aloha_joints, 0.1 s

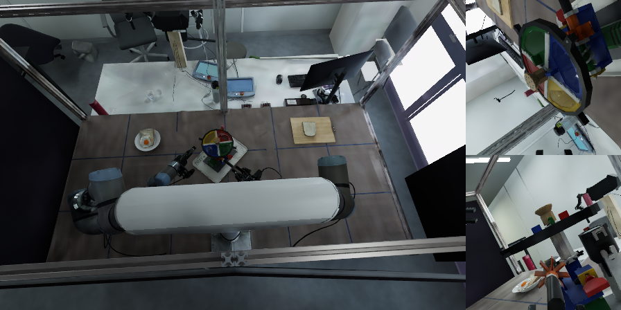R joints 9 -70 106 -175 -53 -148, 388 -60 165, 67 74 1, 66 -60 -45, 42. L joints -24 -94 -127 -142 -61 84, 457 198 366, 78 -47 -41, -5 61 -79, 22. Camera -192 -6 1651, 42 -3 -91, -7 -100 0
[-0.420, -1.649, -2.215, -2.483, -1.067, 1.460, 0.25, 0.151, -1.230, 1.849, -3.050, -0.930, -2.585, 0.47]

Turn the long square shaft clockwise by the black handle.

[-0.420, -1.649, -2.215, -2.483, -1.067, 1.460, 0.25, 0.163, -1.203, 1.830, -3.065, -0.938, -2.573, 0.48]
